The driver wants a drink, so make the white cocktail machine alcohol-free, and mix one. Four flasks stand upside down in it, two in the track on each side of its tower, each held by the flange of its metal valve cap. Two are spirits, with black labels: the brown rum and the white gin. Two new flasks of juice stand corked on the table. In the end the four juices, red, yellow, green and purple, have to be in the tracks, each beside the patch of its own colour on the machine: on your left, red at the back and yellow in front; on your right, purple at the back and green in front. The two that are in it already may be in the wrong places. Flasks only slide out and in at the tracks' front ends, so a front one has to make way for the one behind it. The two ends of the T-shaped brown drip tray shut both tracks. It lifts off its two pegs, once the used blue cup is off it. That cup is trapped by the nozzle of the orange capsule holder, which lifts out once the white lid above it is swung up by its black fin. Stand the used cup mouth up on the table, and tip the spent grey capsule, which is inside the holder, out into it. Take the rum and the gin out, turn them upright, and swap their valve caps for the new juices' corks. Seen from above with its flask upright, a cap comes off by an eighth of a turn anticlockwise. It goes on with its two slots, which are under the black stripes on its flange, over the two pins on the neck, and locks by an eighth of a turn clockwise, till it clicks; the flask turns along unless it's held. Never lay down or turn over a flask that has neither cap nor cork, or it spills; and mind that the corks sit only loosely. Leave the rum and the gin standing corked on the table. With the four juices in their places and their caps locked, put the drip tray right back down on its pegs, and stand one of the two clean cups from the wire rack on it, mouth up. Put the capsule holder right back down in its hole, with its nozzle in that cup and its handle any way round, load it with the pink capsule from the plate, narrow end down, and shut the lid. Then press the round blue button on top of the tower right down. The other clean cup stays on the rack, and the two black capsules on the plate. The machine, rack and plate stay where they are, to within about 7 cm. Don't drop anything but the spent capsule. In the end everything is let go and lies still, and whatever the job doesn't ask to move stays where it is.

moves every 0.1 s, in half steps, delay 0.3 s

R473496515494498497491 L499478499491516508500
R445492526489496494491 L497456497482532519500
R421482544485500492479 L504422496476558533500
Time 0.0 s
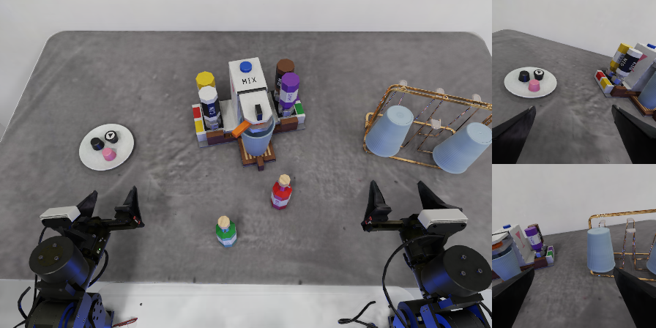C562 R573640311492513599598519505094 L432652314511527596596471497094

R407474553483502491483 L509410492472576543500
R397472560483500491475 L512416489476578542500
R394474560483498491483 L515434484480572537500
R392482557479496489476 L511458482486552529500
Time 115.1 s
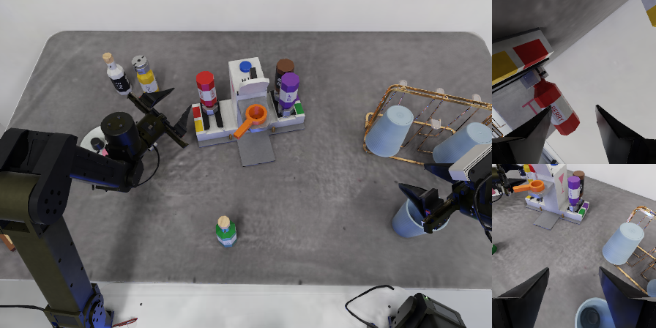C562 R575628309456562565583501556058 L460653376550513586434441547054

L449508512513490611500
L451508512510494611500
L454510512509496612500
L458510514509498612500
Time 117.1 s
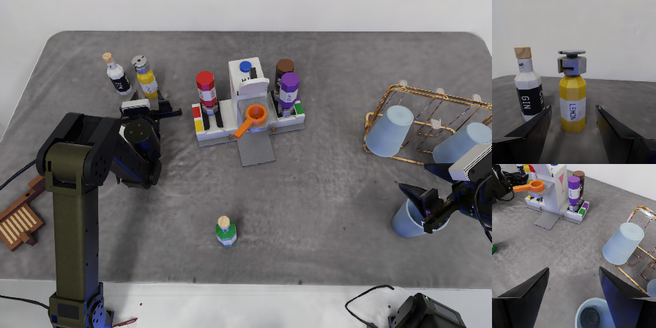C562 R575628309456562565583501556058 L435666392485501599599499515054

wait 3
L496506520
L494510538
L494512546
L494510546
L497508541
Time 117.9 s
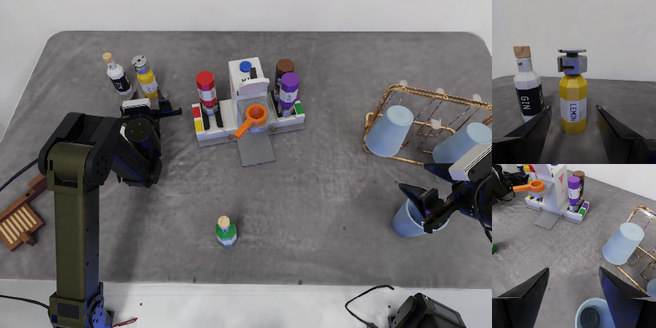C562 R575628309456562565583501556058 L434667394484500599599499516054

L499508537
L501506521
L503504509
L504502502499502499460
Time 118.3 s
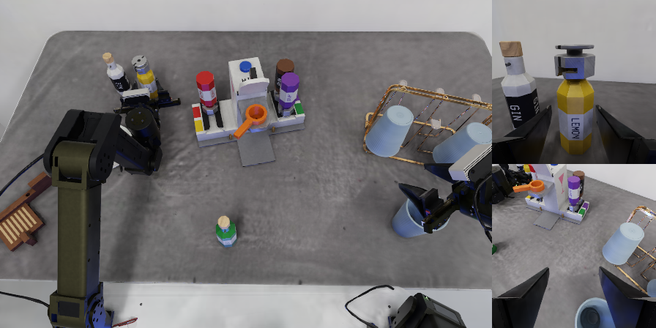C562 R575628309456562565583501556058 L432668403483500599599499517054

L504500502499502499460
L501502501499502499460
L503502503499502499461
L501502501500500500461
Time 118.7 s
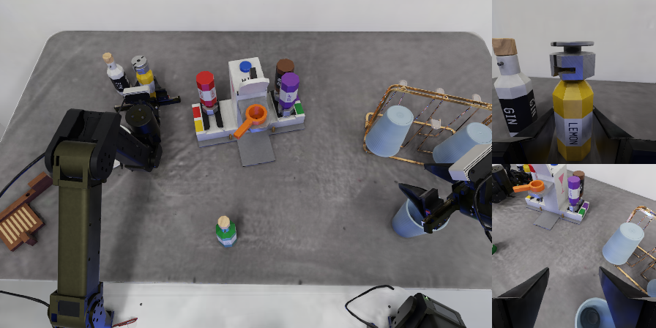C562 R575628309456562565583501556058 L432669404484501599599500516040

hold
hold
hold
L501480499
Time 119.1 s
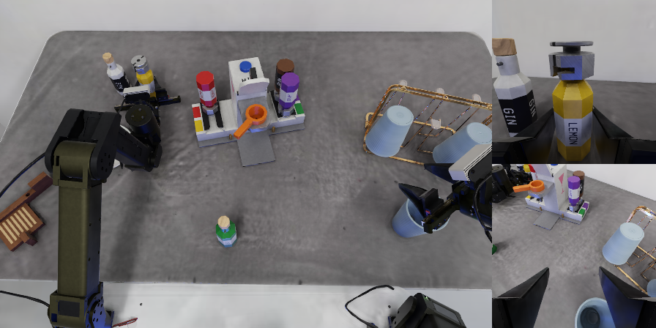C562 R575628309456562565583501556058 L432669405484501599599500516040

L501458499
L502452487490490490490
L505446476485480481490
L519448450486468453490
L530456426486460429490
L546454408501460409490
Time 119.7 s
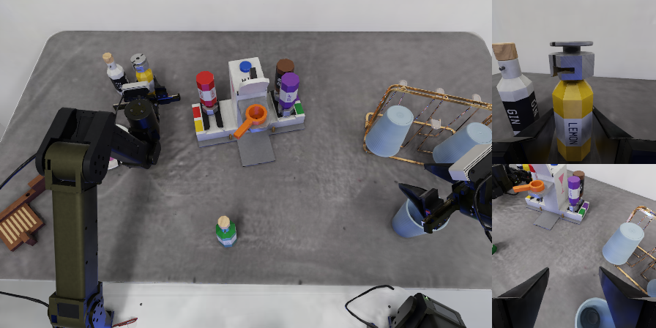C562 R575628309456562565583501556058 L433666403481510598598499519040

L556446402514462400490
L563446403527468396490
L566444409535470397490
L565450423539474398490
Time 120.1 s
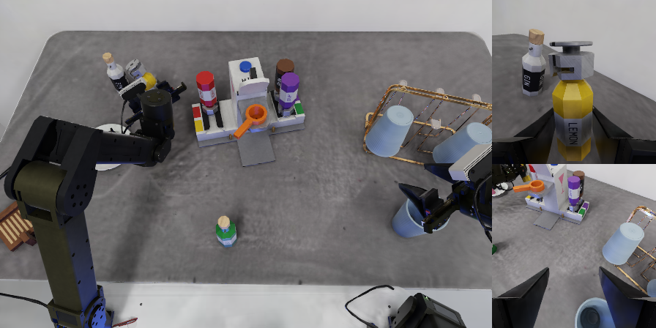C562 R575628309456562565583501556058 L441659388470530591583461540040

L563452433542478398490
L556458445542482395490
L553458454544486394490
L549462465541490394490
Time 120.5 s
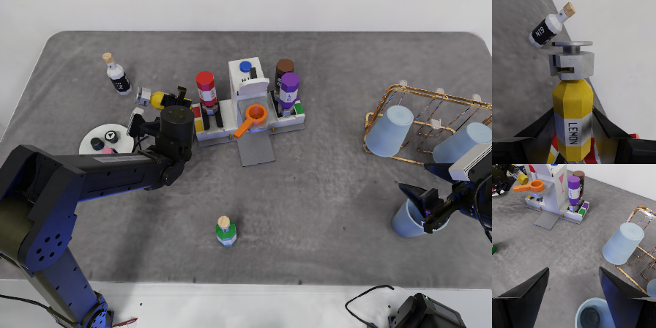C562 R575628309456562565583501556058 L455653371477533592536415539040

L548466472539494393490
L546472482535500391490
L546478485531506389490
L544482489525510389490
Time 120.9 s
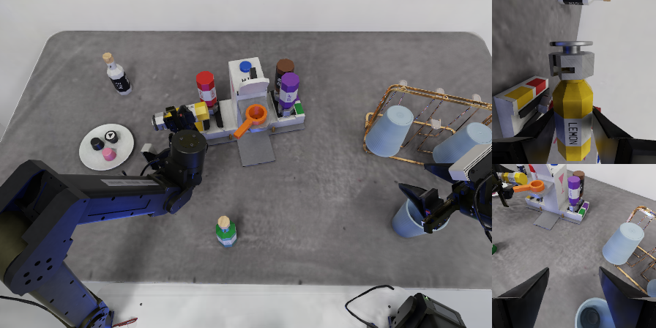C562 R575628309456562565583501556058 L467650361490525596474406521040

L543482490523512389490
L537482493518514393490
L534480493514516397490
L526476495512514418490
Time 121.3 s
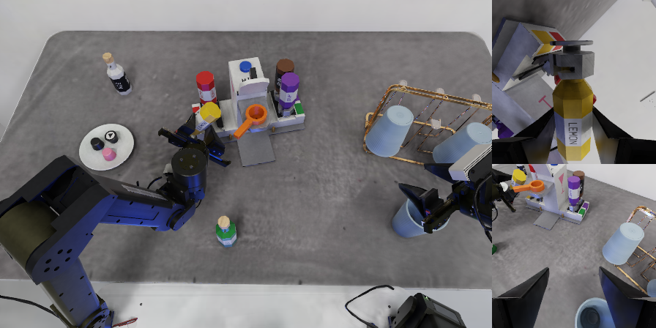C562 R575628309456562565583501556058 L475652358505513599421439512040

L520476498508512438490
L510476499507506463490
L503476500508502482490
L499476501507500490490
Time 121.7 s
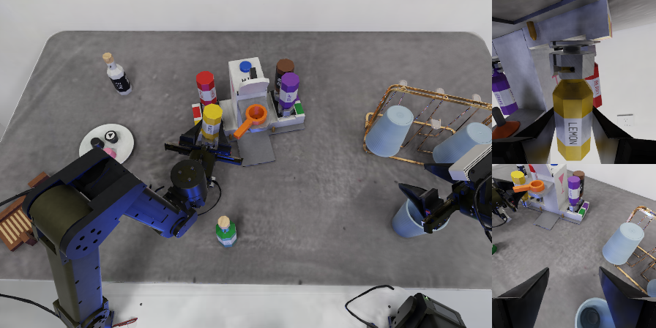C562 R575628309456562565583501556058 L481653357518504598402488518040

L499478501507500493490
L499478501507500493490
L500478500507500493490
L500482500506500495490
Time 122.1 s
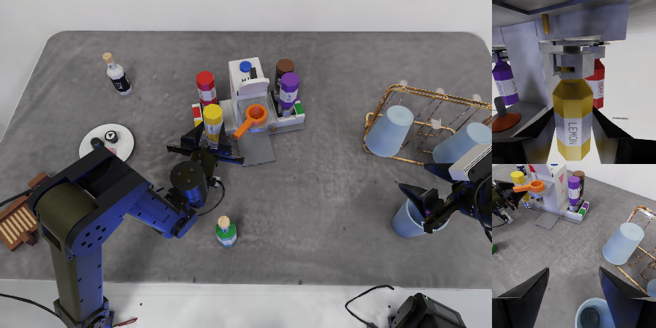C562 R575628309456562565583501556058 L482653357520502598402496520040

L500488500
L500492500
L500494500
L500496500
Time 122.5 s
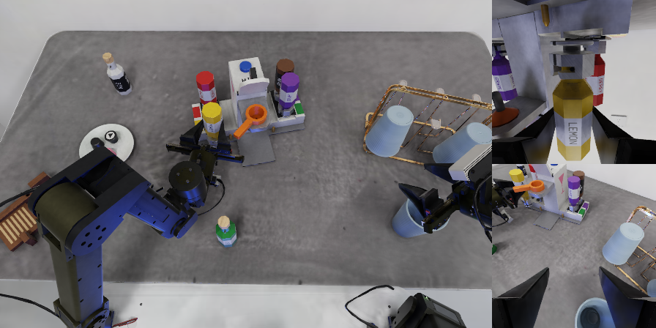C562 R575628309456562565583501556058 L482651357520500598402498520040

hold
hold
hold
L497504514
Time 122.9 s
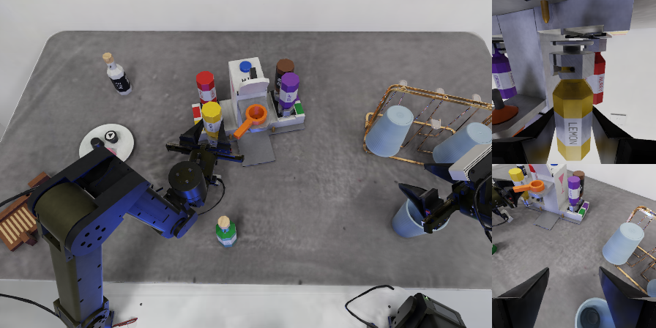C562 R575628309456562565583501556058 L482651357520499598402499520040

L493512528499498499490
L495522524
L498530513
L503520503
L501510501
L497504511
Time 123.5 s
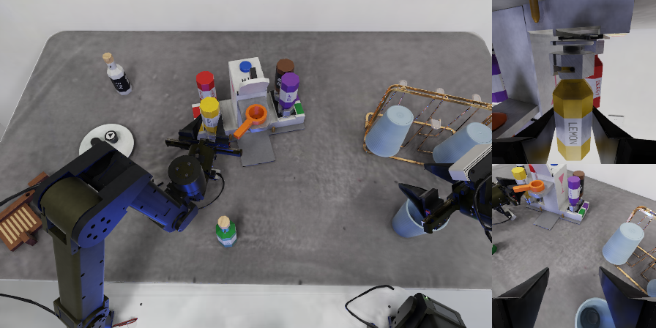C562 R575628309456562565583501556058 L481652361518498598402500518040

L495506521
L495508530
L495510532
L493508539
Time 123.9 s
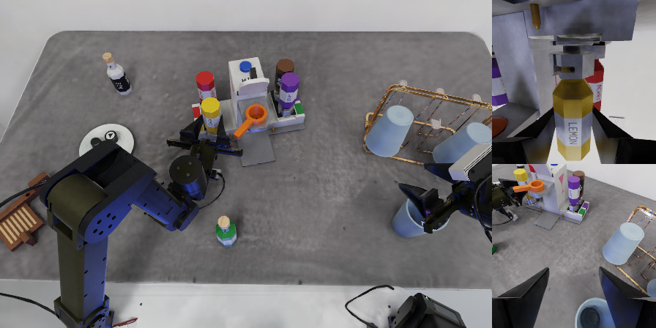C562 R575628309456562565583501556058 L481653362519498598402500519040

L488504543
L495502527
L498502510
L500500506
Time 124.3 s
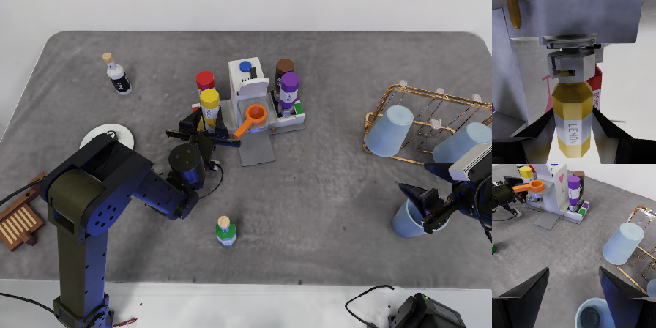C562 R575628309456562565583501556058 L480653369519499598402500519040

L500502506
L500502506
L500500506
L500500506
L500502506
L500502506
L500502506
L499502499
L499504493
L499502493501500501514
L499502496501498501513
L499504499500498503511
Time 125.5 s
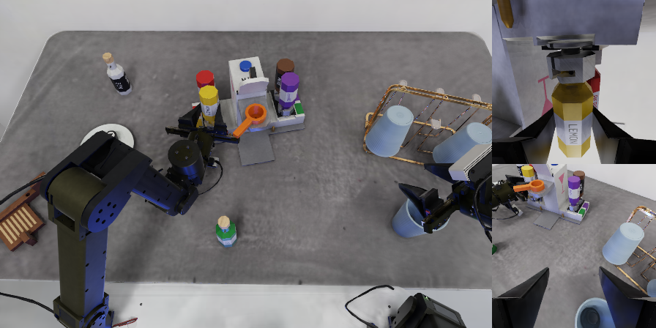C562 R575628309456562565583501556058 L479653370519499598402500519040

L499516499496498504500
L499518499494498505500
L497518500494498505500
L499518499496500504500
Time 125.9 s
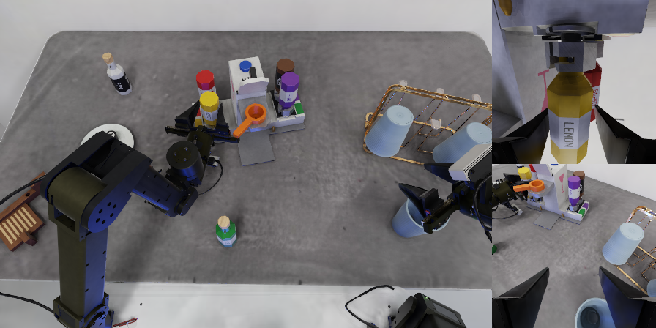C562 R575628309456562565583501556058 L480651370520496598402501520052

L499512499
L499510499
L500506500
L500504500
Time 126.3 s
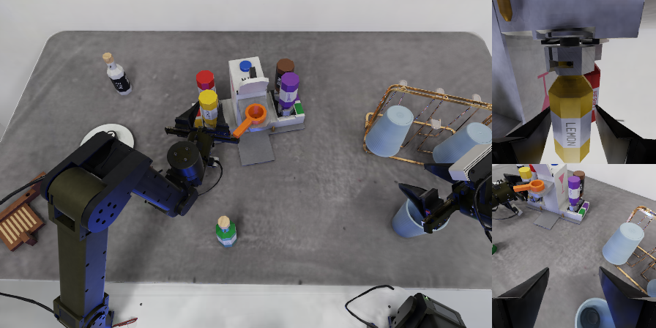C562 R575628309456562565583501556058 L479652370519497598402500519052

hold
hold
hold
L503502497
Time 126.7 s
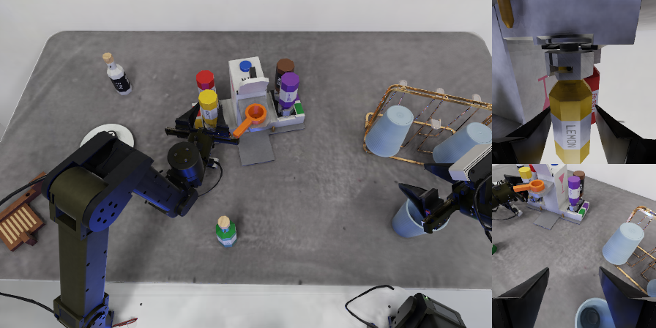C562 R575628309456562565583501556058 L479653369519498598402500519052

L504502496
L504500496
L503498497
L501496499500498500460
L501496499500498500460
L500498500500500500461
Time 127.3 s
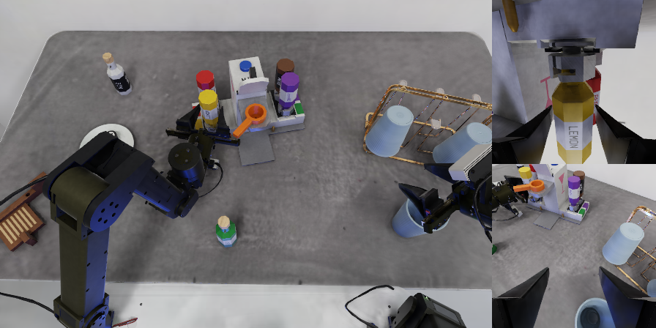C562 R575628309456562565583501556058 L480654369520499598402500520052

L500498500500500500461
L500498500500500500461
hold
hold
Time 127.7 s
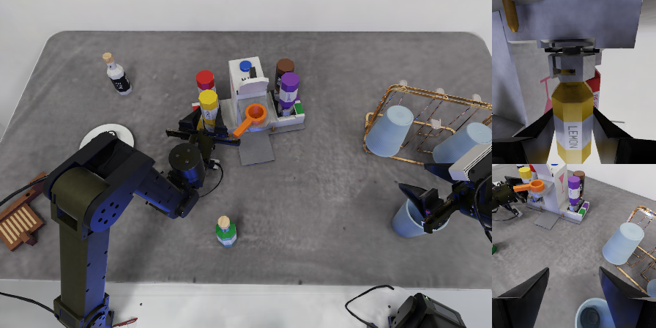C562 R575628309456562565583501556058 L480654369519499598402500519040

L500496503
L500496506
L497496511
L497496517
